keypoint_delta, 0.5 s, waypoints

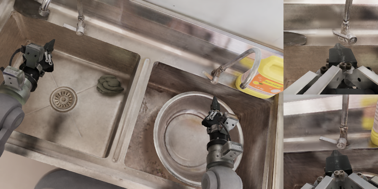R 404 770 247, 17 33 93, 98 0 -18, 0. L -139 774 409, 29 32 90, 95 -1 -31, 0. Camera 863, 18 94 30, 98 -19 0

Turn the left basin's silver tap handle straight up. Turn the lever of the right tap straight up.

R472543550516503496515503493 L531540528480505505479505501
